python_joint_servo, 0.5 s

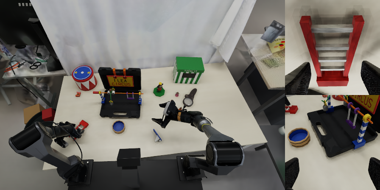R joints -6 79 -28 -93 -50 53, 265 -141 173, 43 75 -50, 87 -50 0, 94. L joints 41 99 -27 -69 32 -44, 245 367 25, 42 -29 -86, 55 84 -1, 69. Camera -112 -33 950, 54 -3 -84, -5 -100 0
right.servo_j([-0.110, 1.373, -0.482, -1.628, -0.878, 0.922])
right.gripper.move(0.094)
left.servo_j([0.713, 1.729, -0.470, -1.196, 0.552, -0.766])
left.gripper.move(0.069)

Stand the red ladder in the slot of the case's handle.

right.gripper.move(0.095)
left.servo_j([0.695, 1.748, -0.455, -1.245, 0.531, -0.713])
left.gripper.move(0.066)
